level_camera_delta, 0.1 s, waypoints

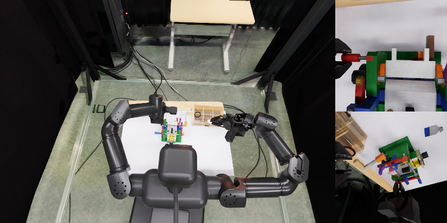R 294 1060 481, -70 64 33, -53 -77 35, 13. L -60 1234 573, 0 100 0, -7 0 -100, 12. Camera 1337, 1 89 46, 100 -1 0

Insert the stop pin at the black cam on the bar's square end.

R501500500500500500499 L504500500500499500488
